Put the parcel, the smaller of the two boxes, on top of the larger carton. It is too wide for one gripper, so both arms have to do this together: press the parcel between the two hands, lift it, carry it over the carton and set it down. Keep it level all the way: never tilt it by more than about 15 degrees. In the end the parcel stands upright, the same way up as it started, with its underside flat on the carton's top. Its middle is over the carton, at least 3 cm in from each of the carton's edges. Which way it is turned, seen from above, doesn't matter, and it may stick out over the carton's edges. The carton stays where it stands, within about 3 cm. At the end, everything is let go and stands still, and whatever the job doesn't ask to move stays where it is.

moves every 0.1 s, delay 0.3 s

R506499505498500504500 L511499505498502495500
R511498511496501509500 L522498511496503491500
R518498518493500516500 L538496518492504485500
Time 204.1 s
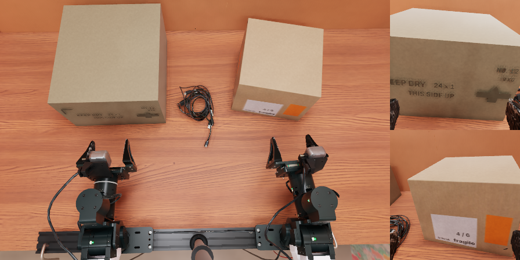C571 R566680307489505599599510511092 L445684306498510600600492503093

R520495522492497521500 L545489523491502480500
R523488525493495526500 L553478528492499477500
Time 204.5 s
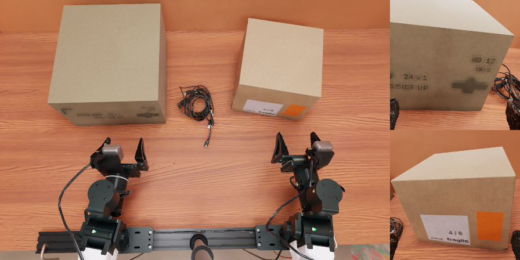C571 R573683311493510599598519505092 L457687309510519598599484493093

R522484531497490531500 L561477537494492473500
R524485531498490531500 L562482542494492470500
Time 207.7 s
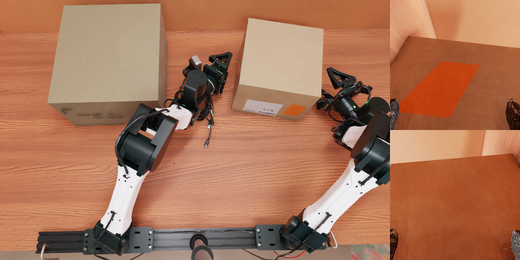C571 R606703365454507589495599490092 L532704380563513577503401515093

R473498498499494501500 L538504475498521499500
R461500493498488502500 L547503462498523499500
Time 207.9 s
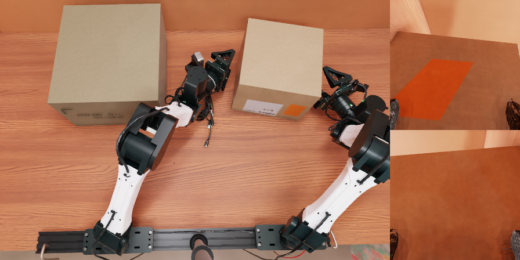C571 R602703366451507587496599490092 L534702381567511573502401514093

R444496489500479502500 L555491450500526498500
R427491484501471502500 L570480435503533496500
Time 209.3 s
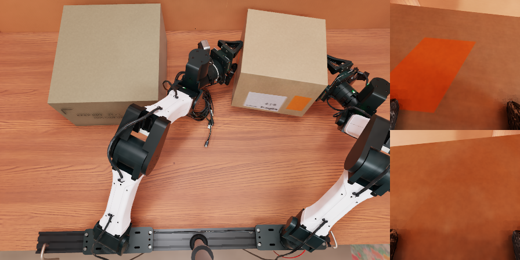C571 R598688369448513585493598481092 L538687380576517563504402522093

R383367464520459495500 L529363418517533490500
R374372460520460496500 L519371419516533491500
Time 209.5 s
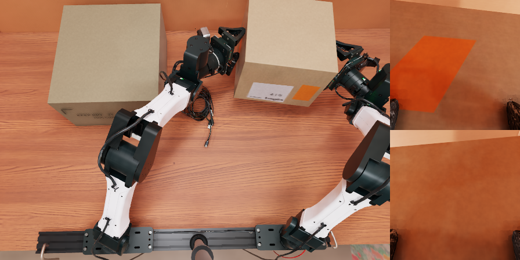C571 R597674371447511584494598483092 L537672380575515564503402519093

R365381456520461496500 L509381420516532492500
R361385452521461496500 L505388420517532492500
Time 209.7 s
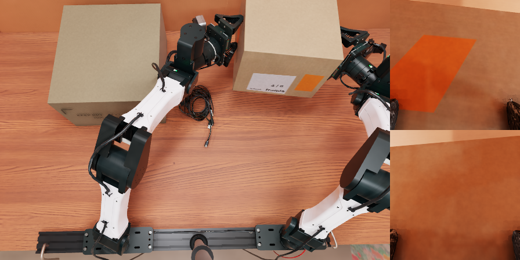C571 R593662373444511582495599484092 L533661380575514565502402519093

R359392449522462497500 L502398421517532493500
R360400446522463498500 L502406420517533493500
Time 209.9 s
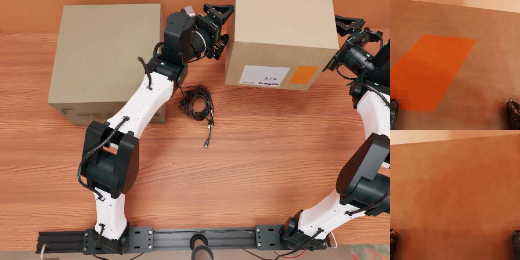C571 R584654374440511579495598483092 L524653380573515566502402520093

R361410444520464499500 L502416418517533494500
R364417442519465500500 L505425417516534495500
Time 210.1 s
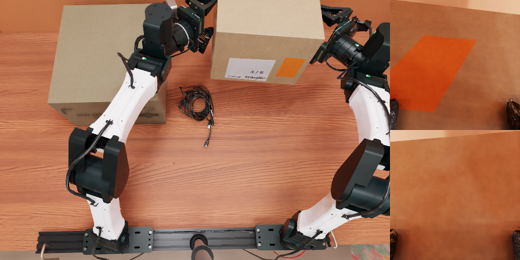C571 R573648376437511577496599484092 L513647381571514569501402519093

R367424441518466501500 L508430417515534496500
R369426440518467502500 L511433419515535497500
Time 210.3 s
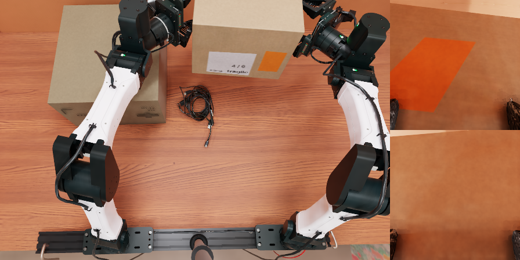C571 R560642376433509574497599486092 L500642382569513572500402517093

R371429440518467502500 L513435420514535498500
R373433442517468503500 L516439421514535499500
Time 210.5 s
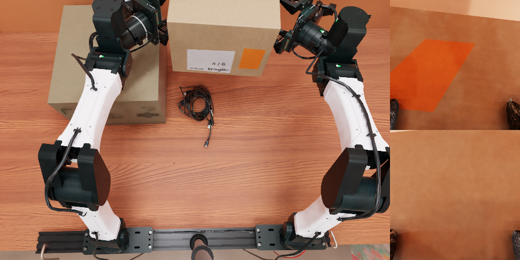C571 R547640376429509570498599486092 L487640382566512574499401517093

R375440444516468504500 L519445424514536499500
R377446445515469504500 L522451427513536500500
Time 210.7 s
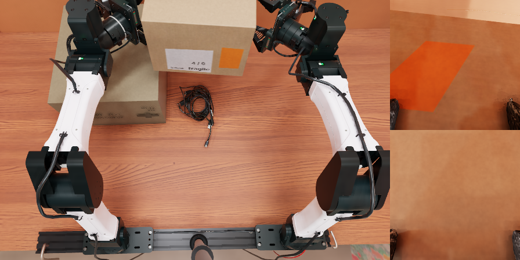C571 R534637375426508567499599487092 L474638381563511577498401516093

R378450443514469505500 L525456431512536500500
R378450440514469505500 L528456434512536501500
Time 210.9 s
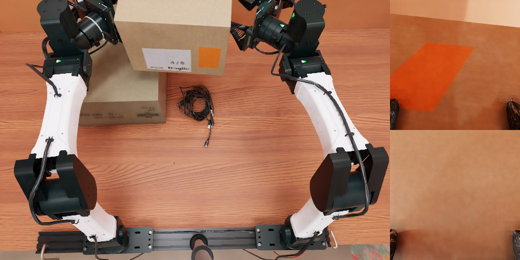C571 R521635374423507563500599489092 L460636380559511580498401515093

R378451437514469506500 L530458438513536501500
R379452434514469506500 L533461442513537501500
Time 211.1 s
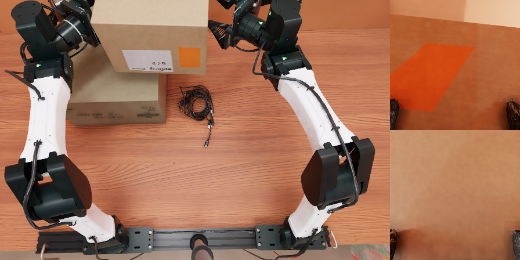C571 R509635375420507560500599489092 L448636378556511582497401515093

R385457432514470506500 L541468448512538501500
R390464430513470506500 L548476454511539501500
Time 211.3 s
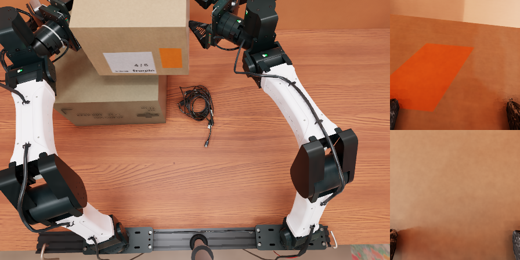C571 R496636375418507556501599489092 L436637376552511585497401515093

R403472429512471506500 L561486461510540501500
R412477428512471506500 L571493465510541500500
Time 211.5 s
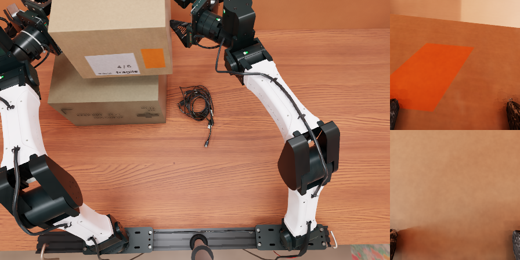C571 R484637376415506553501599490092 L424637373547510587497401513093

R424477428512471506500 L584494467510541500500
R431474426512470506500 L591492468509541500500
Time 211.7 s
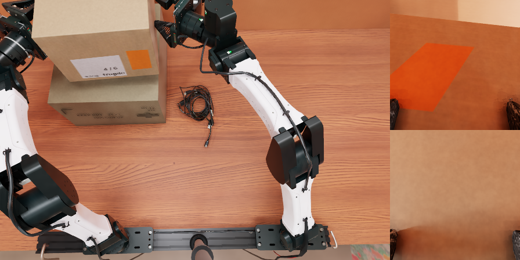C571 R475639376414505551500600491092 L415639371544510589497401512093

R436471424510471506500 L595486470508542500500
R437469422510471505500 L596482473508542500500
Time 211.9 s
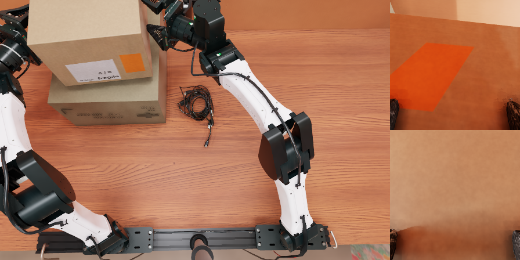C571 R471644378413505550501600491092 L410644371542509590497401512093

R437474421508471504500 L596482475507542499500
R436482422506470503500 L595485476505542498500
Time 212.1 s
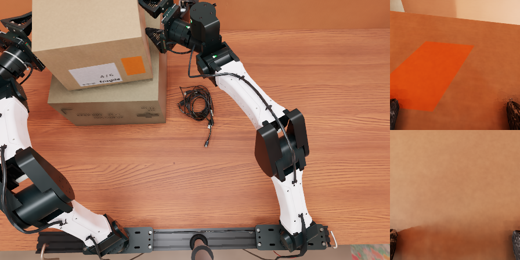C571 R469649379414506550501600490092 L409649370542510590496401512093

R447494439503477501500 L581492480503536497500
R457507456500483500500 L568499485501530496500
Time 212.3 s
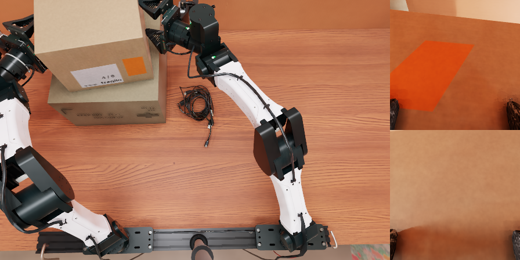C571 R469650380414506550501600490092 L409650370542510590496401513093

R478510479500493499500 L549503488500521496500
R498514501500502498500 L529507491499513497500
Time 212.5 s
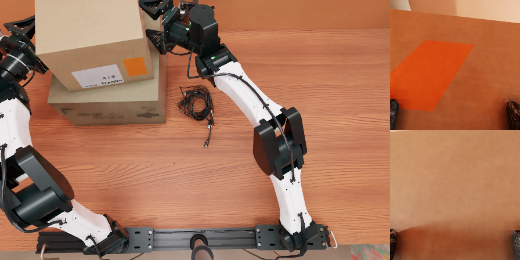C571 R469651380414506550501599490092 L409651370542510590496401513093

R517513513500506497500 L512507489498506498500
R536512524500510497500 L494507487498499499500
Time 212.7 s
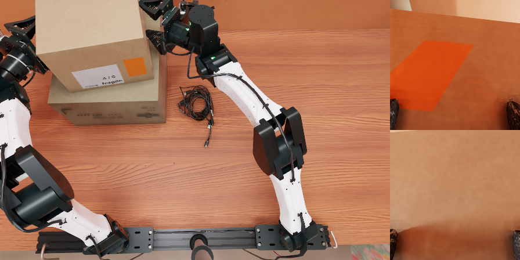C571 R469651380414506551501599489092 L409652370542510590495401513093

R549509519500509497500 L485504476498492500500
R558505512499508498500 L478501467498485500500
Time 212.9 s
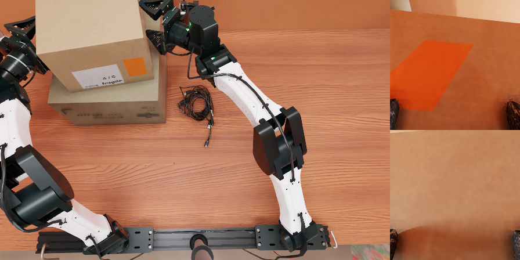C571 R469652380414506551501599489092 L409652370542510590495401513093

R558492495500505498500 L478490458499480503500
R550468478504502500500 L482479454500478505500
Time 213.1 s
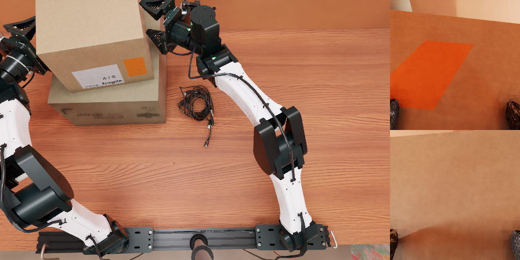C571 R472653382415506552501599490092 L408653369541510590495401514093

R536455469507500501500 L491479458501480505500
R528459469507500501500 L496487464500483503500
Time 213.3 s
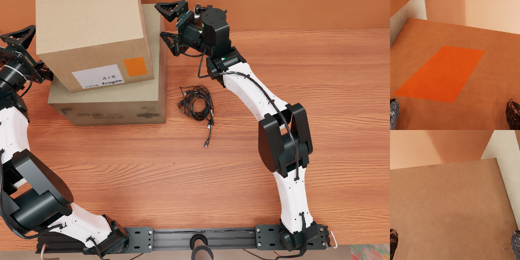C571 R481661386418512556503599484092 L404655364535512593492402516093

R519474479505500500500 L498498477498489501500
R514488489 L498503487498493500500
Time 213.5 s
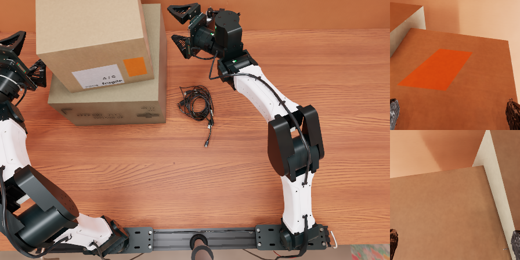C571 R488659383419512557503599484092 L401651357524512596494401514093

R512493495 L500506492498495499500
R512492496 L502506493498497499500
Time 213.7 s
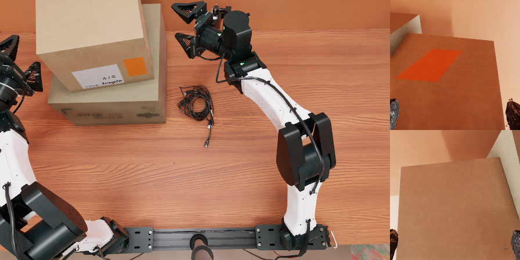C571 R490652378418509557502599487092 L400648352517511598495401512093

R512490497 L503504493
R510489497 L503502493
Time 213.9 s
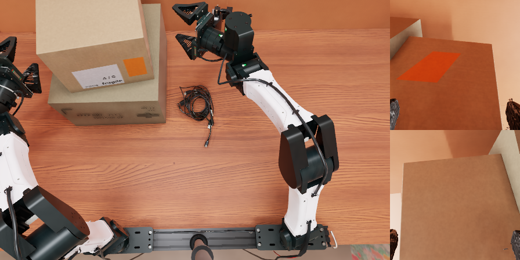C571 R491652377418509556502599487092 L399648351514512598495401513093

R506489497 L503501494
R502494497 L502500497
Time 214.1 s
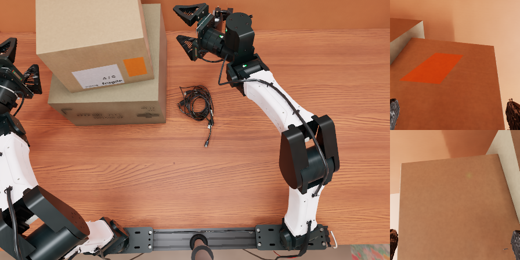C571 R492653377418509556502599487092 L399648351514513598495401513093

hold
R500503501
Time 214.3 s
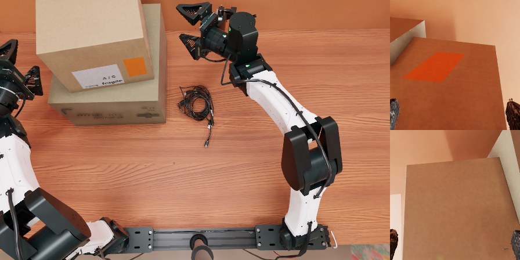C571 R493651377418508557502599489092 L400649350513513598494401514093

R500503501
R499502501
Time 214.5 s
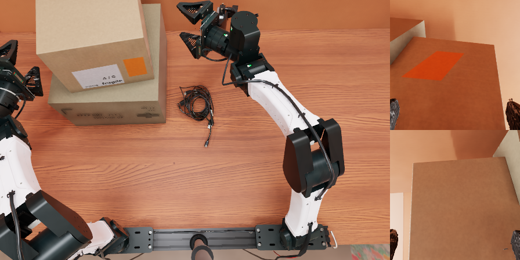C571 R494649376418508557502599490092 L400648350512513598494401514093

R499502501
R500502501
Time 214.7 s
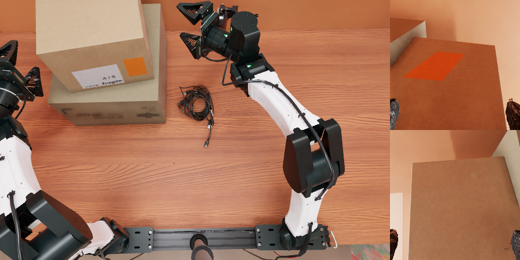C571 R494649376418508557502599490092 L400649350512513598494401514093

R500502501
R499502501
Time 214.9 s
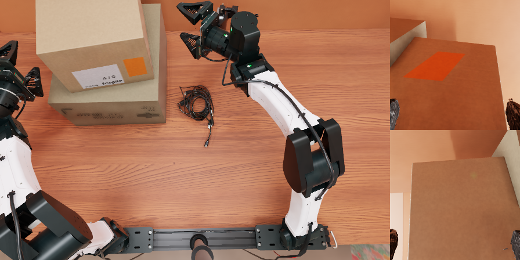C571 R494649376418508557502599490092 L400649350512513598494401514093

R500502501
R500502501
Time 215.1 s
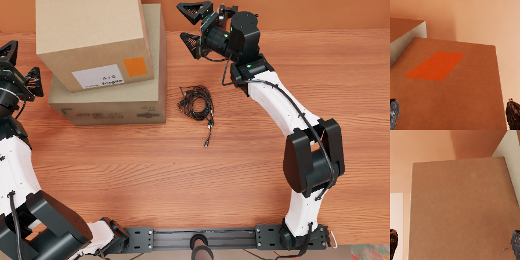C571 R494649376418508557502599490092 L400649350512513598494401514093

R500502501
hold
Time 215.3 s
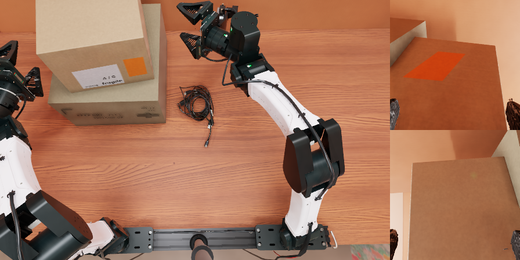C571 R494649376418508557502599490092 L400649350512513598494401514093

hold
hold
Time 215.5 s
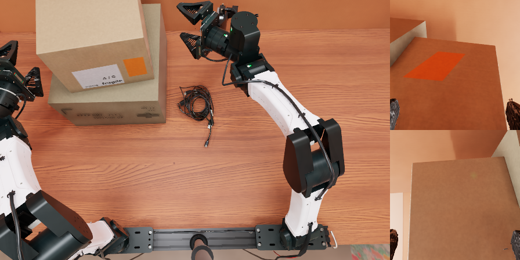C571 R494649376418508557502599490092 L400649350512513598494401514093

hold
R500502501
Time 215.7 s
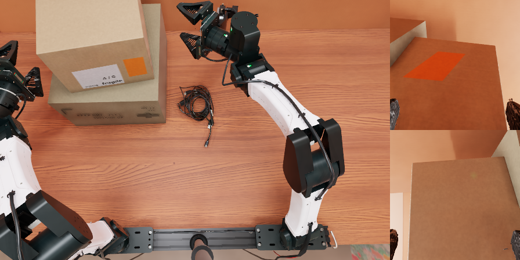C571 R494649376418508557502599490092 L400649350512513598494401514093

hold
hold
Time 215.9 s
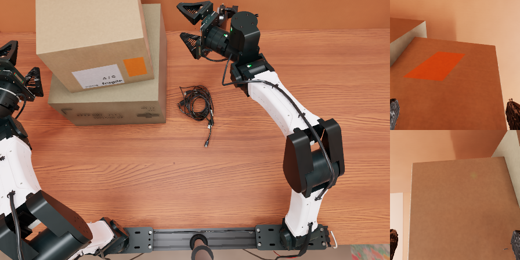C571 R494649376418508557502599490092 L400649350512513598494401514093

done
